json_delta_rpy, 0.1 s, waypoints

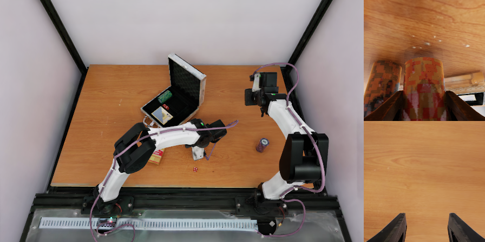R 437 -296 161, 68 3 -73, 6 -100 3, 39. L 291 -32 57, 54 18 -82, -32 95 0, 40. Camera -178 1 952, 52 1 -85, 0 -100 -1

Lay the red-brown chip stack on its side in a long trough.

{"right": {"position": {"x": 0.6, "y": 0.0, "z": -0.9}, "rotation": {"roll": -0.2, "pitch": 0.4, "yaw": -0.3}, "grip": 0.45}, "left": {"position": {"x": -10.3, "y": 60.0, "z": 50.0}, "rotation": {"roll": -17.7, "pitch": 4.6, "yaw": 15.4}, "grip": 0.31}}
